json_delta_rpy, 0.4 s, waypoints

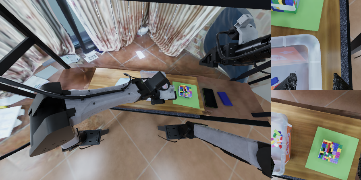R 282 -347 314, 48 2 -88, 4 -100 0, 94. L 195 -189 101, -4 -68 -73, -99 11 -5, 43. Camera 59 -1 550, 41 -4 -91, -6 -100 2

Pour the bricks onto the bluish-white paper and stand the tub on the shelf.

{"right": {"position": {"x": 0.0, "y": 0.0, "z": 0.1}}, "left": {"position": {"x": 6.6, "y": -1.7, "z": -2.8}, "rotation": {"roll": 0.5, "pitch": -0.5, "yaw": 2.2}, "grip": 0.45}}
